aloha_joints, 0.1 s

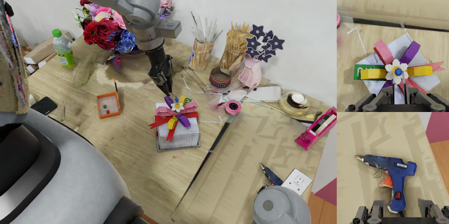R joints 59 -6 -128 134 112 -17 55, 347 -362 104, 48 -12 -87, -22 -98 1, 46. L joints 112 73 -56 -101 -95 21 34, 446 53 224, 2 -28 -96, -99 -11 1, 19. Camera -14 -225 848, 50 31 -81, 52 -85 0
[1.949, 1.283, -0.969, -1.763, -1.657, 0.372, 0.598, 0.19, 1.027, -0.106, -2.232, 2.343, 1.949, -0.299, 0.959, 0.45]

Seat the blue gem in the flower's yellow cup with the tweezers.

[1.959, 1.286, -0.972, -1.760, -1.657, 0.368, 0.592, 0.16, 1.027, -0.106, -2.232, 2.343, 1.949, -0.299, 0.959, 0.47]
